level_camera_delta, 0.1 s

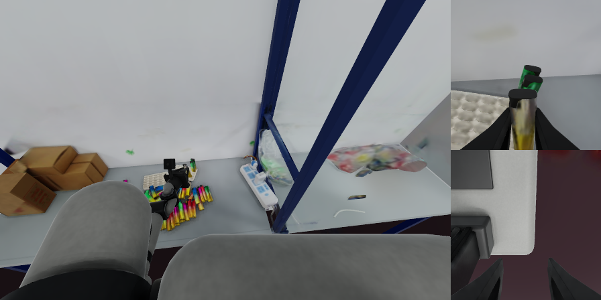R 260 884 2, 0 100 -1, 100 0 0, 38. L -186 629 486, 24 29 93, 96 -23 -17, 19. Base. Camera 717, 0 72 70, 100 0 0

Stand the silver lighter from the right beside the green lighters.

R500500500500500500499 L499501505500500500495 B500500500
